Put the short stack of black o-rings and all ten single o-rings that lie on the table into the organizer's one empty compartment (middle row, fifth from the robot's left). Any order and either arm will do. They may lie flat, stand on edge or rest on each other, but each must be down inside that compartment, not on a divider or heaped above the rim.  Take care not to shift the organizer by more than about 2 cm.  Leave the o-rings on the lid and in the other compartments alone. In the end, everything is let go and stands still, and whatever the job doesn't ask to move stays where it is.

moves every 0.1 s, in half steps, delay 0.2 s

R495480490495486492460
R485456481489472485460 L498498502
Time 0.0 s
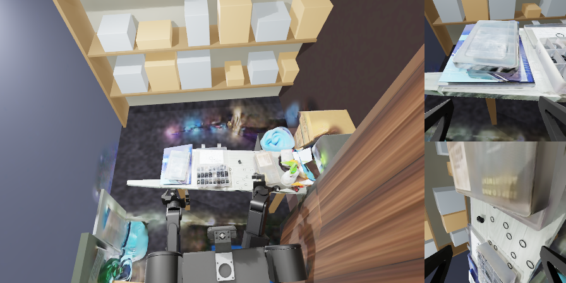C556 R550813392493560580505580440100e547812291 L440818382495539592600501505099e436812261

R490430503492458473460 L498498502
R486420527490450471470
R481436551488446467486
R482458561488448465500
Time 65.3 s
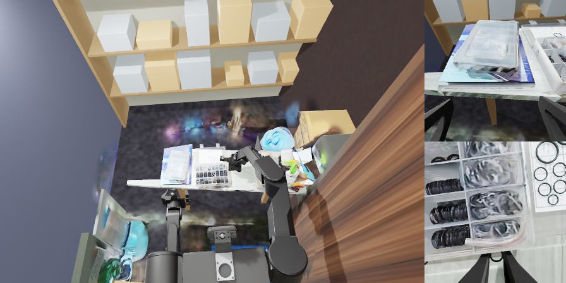C556 R515831420461592503509500600015e561744366 L440818382495539592600501505099e436812261

R538488501500502498495
R536466508500502498505
R539446523500506500500
R510418533504530502500
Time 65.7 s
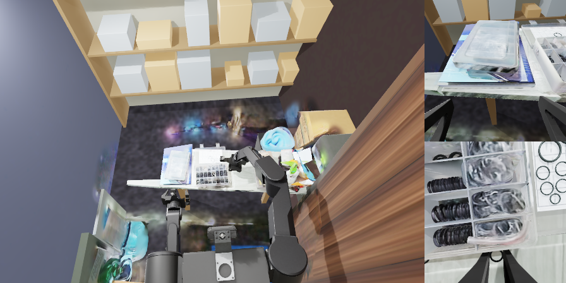C556 R518831419463593501507502600015e565743365 L440818382495539592600501505099e436812261

R486396531506554502500
R449422483503552508500
R413454452501548508500
R389480426497544508500
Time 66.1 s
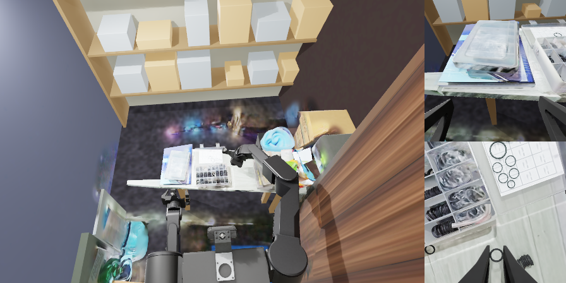C556 R519818426469593518544497590015e575742364 L440818382495539592600501505099e436812261

R383494418497544508500e481564489
R385494426499544508500e456566493
R380492432499542510500
R413504452500534506500
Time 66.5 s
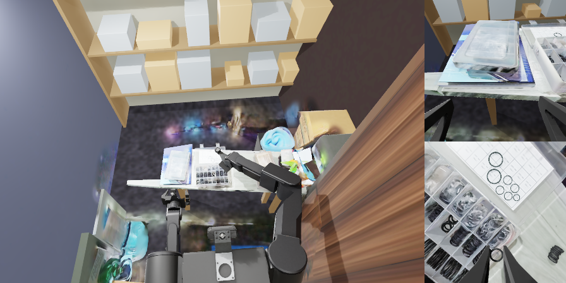C556 R503818416478593530577497564015e575750361 L440818382495539592600501505099e436812261

R444514470502528506500
R485520489500528502500
R496516496498522502500
R496502504500512502500
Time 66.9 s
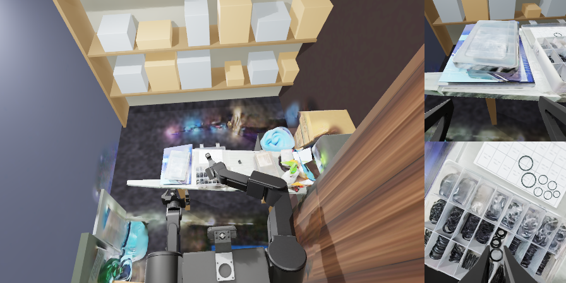C556 R491821408484592535589499545015e565758361 L440818382495539592600501505099e436812261

R500496506
R502496506
R504496506
R502496504
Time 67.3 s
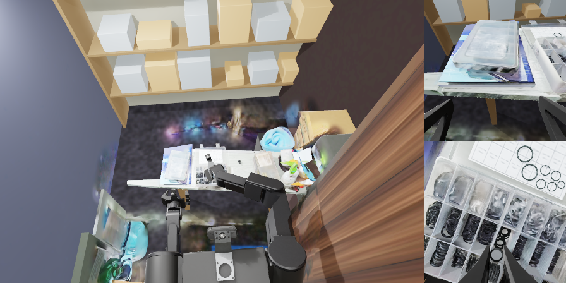C556 R490822408485592535591499541015e563760360 L440818382495539592600501505099e436812261

R502494504
R502496502
hold
hold
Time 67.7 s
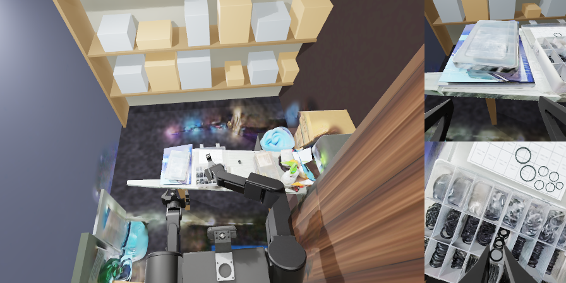C556 R490822409485592535592500540015e563760360 L440818382495539592600501505099e436812261

hold
R506498504
R510500505
R510500505
R506498504
R508498505
R508500503
R508500503
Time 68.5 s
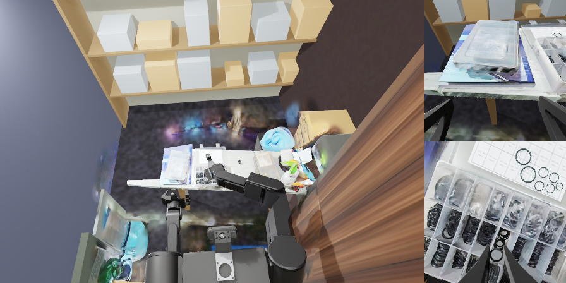C556 R490821409485592535591500540015e563760360 L440818382495539592600501505099e436812261

R508500505
R508500505
R508500503
R508500503
R506500502
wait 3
R500498502500500500516
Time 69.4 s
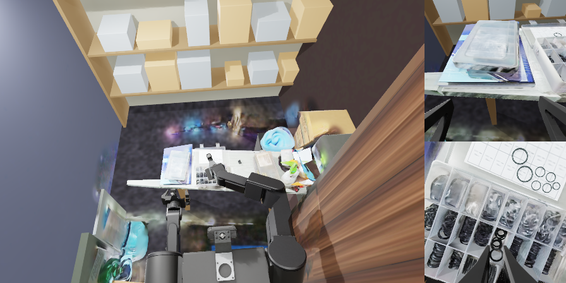C556 R491821409485592535592500540015e564760360 L440818382495539592600501505099e436812261

R500500500500500500516
R508480497502484502511
R516460493502466504500
R563458492504446504500
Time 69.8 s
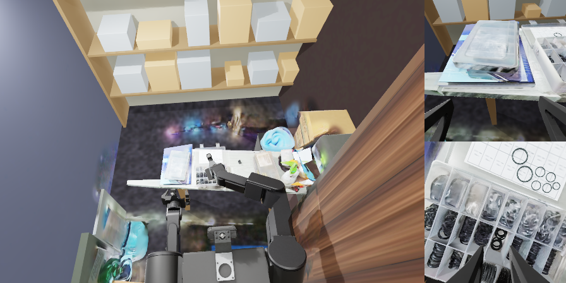C556 R490821409483592534590500544030e568758360 L440818382495539592600501505099e436812261

R593468490506432504500
R619490482506430502500
R618502476504430502500
R600504479504430502500
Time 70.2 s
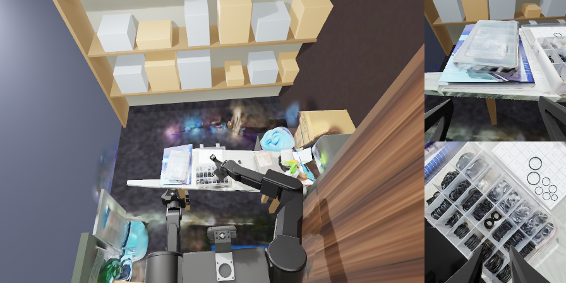C556 R504815405463590524558502581030e585751357 L440818382495539592600501505099e436812261

R591506490506434502500
R568520503506446498500e508482501
R545532509504456498500e483498511
R507542509500472502500
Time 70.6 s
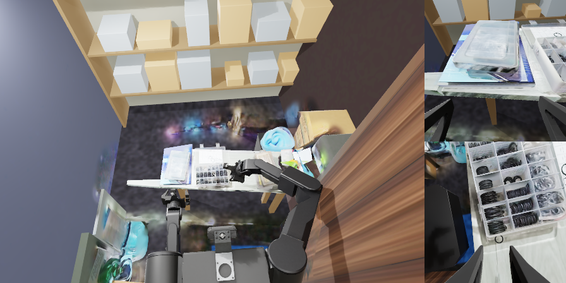C556 R520816398453588503508500600030e596744355 L440818382495539592600501505099e436812261

R479548509500486500500
R460548497500490500500
R461554489
R475548488
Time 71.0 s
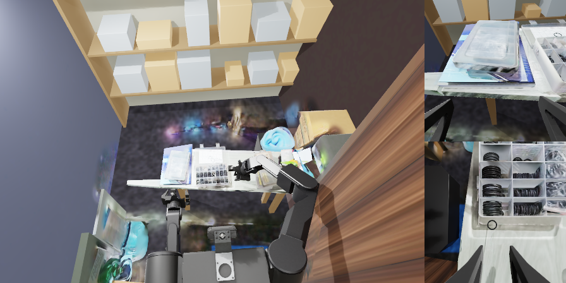C556 R520823400451587499494498600030e593745356 L440818382495539592600501505099e436812261

R479536491
R484520493
R486514493
R489512491
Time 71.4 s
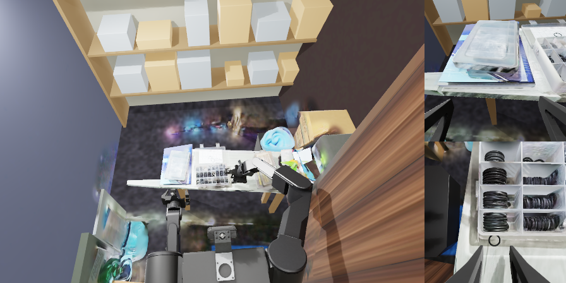C556 R518828400451587498494499600030e589748357 L440818382495539592600501505099e436812261

R488512493
R490508493
R496504496
hold
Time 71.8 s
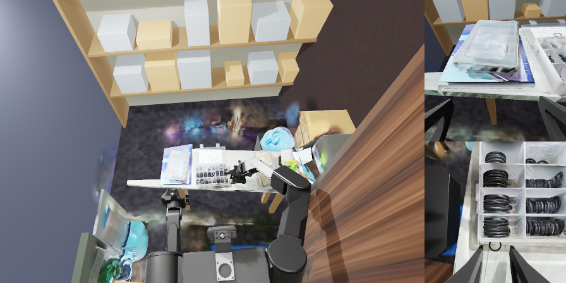C556 R516829399452587497493500600030e588749358 L440818382495539592600501505099e436812261

hold
R496504498
R494508498
R494514498
R496516498
R498512498
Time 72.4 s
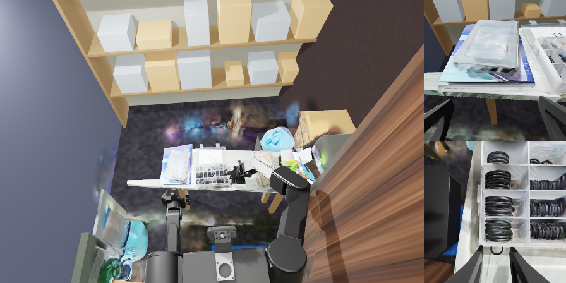C556 R516831399452587497493500600030e587749358 L440818382495539592600501505099e436812261

R500506500
R500506500
R500506498
R500506500
R500504498
R500506498
R498504498
R500506498498500498485
R500508496498500498485
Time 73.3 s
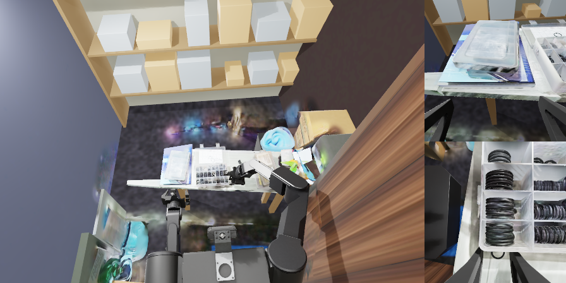C556 R516831399451587497493500600030e586750358 L440818382495539592600501505099e436812261

R500508500500502498486
R500508498500502498495
R516496501500502500495
R532486502500502500495
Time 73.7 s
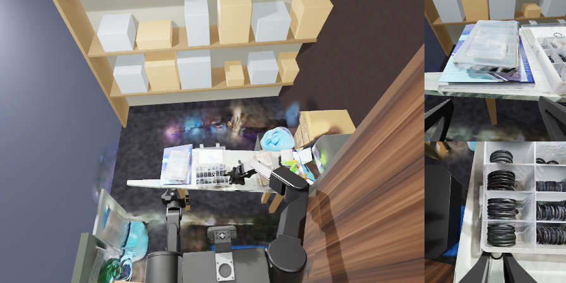C556 R515831398452588496493500600015e587750358 L440818382495539592600501505099e436812261

R529464512500504500505
R524444524
R497428538504532500500
R475418548506558502500
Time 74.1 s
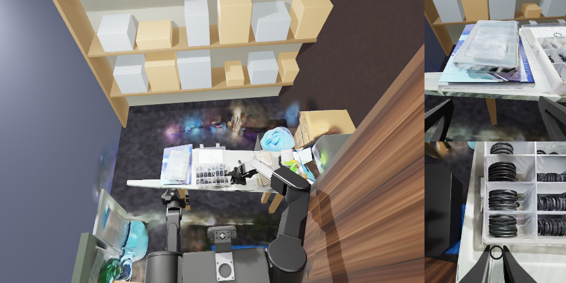C556 R519830398453588495494502600015e589749357 L440818382495539592600501505099e436812261

R456434527504560504500
R441456514500560506500
R424476501500556506500
R408482502502556506500
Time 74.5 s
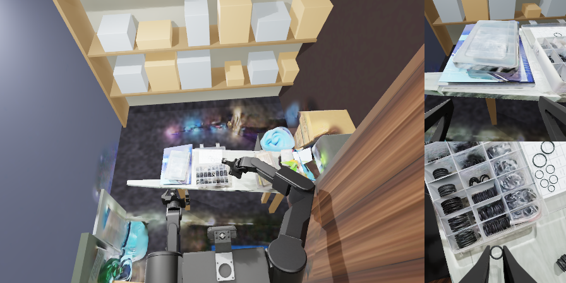C556 R514819410460589521544498590015e589751356 L440818382495539592600501505099e436812261

R392480499501552508500e421560507
R398482503501550508500e407558506
R424496505499544508500
R445506506500536504500
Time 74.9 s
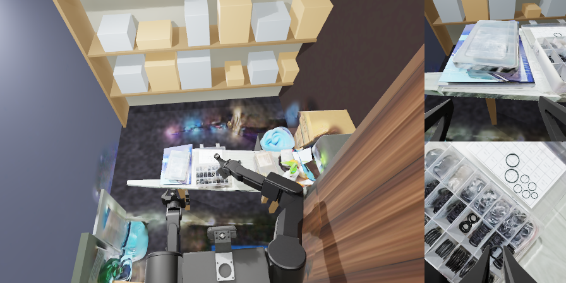C556 R499819412473588538579498561015e579760356 L440818382495539592600501505099e436812261

R479512511500532502500
R493512508500526502500
R502504506500514502500
R498496506
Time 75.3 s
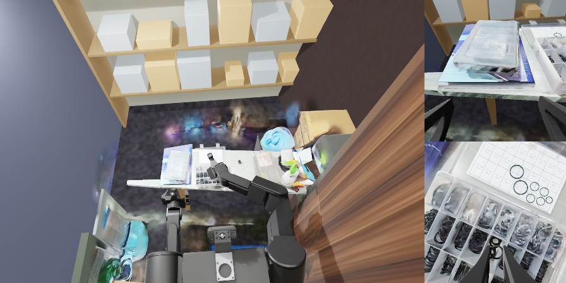C556 R492822412481588543591499542015e567766356 L440818382495539592600501505099e436812261

R498490506
R498490506
R498490506
R498490506
R498492504
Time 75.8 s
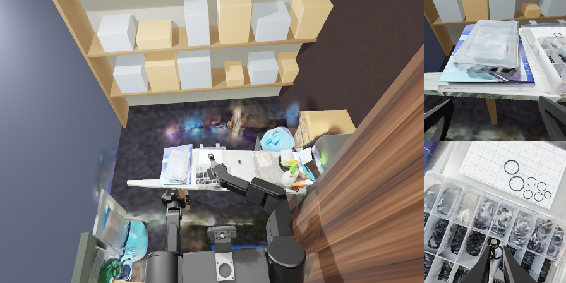C556 R492822413482588543592499540015e566767356 L440818382495539592600501505099e436812261

R498492504
R500494504
R498496502
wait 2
R496496500
R494494502
R492494499
R496494502
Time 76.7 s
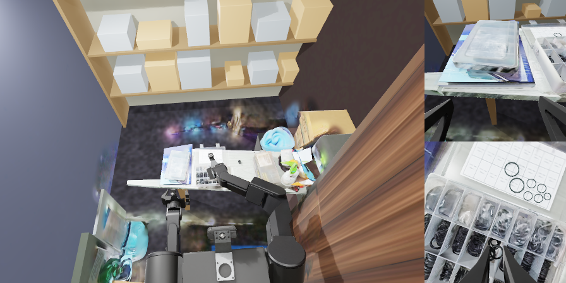C556 R492822413481588543592500540015e566767356 L440818382495539592600501505099e436812261

R500496504500500500517
R500496504502500500517
R519488511496502496511
R535480516488500493500
